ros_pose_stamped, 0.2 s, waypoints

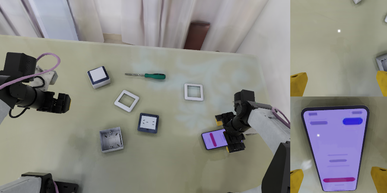R 274 -331 39, 0 1 -100, -95 -30 0, 94. L 266 318 201, 32 -1 -95, -2 -100 0, 94. Camera 10 -17 804, 47 3 -88, 11 -99 2
right_pose: {position: {x: 0.2737, y: -0.3308, z: 0.0387}, orientation: {x: -0.807, y: 0.591, z: 0.003, w: 0.001}}
right_gripper: {position: 0.0943}
left_pose: {position: {x: 0.2662, y: 0.3184, z: 0.2013}, orientation: {x: 0.987, y: -0.007, z: 0.162, w: 0.003}}
left_gripper: {position: 0.0936}

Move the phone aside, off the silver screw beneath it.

right_pose: {position: {x: 0.2720, y: -0.3309, z: 0.0247}, orientation: {x: -0.807, y: 0.590, z: 0.003, w: 0.003}}
right_gripper: {position: 0.0944}
left_pose: {position: {x: 0.2663, y: 0.3184, z: 0.2011}, orientation: {x: 0.987, y: -0.007, z: 0.162, w: 0.003}}
left_gripper: {position: 0.0944}
